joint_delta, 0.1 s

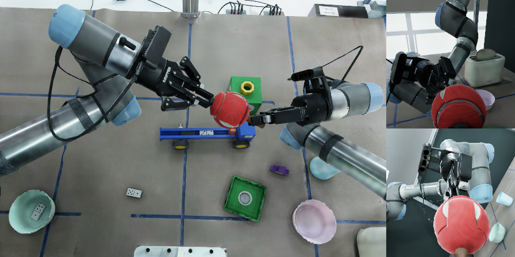R joints 44 -51 51 70 128 106, 416 -166 274, -26 96 9, 40 19 -90, 16. L joints -43 -143 -64 -187 -143 -15, 450 -50 307, -26 -87 -42, -96 28 0, 17. Camera 195 -22 807, 35 0 -94, 2 -100 1

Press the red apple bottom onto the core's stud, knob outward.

R500500500500500500484 L502498502502501502483
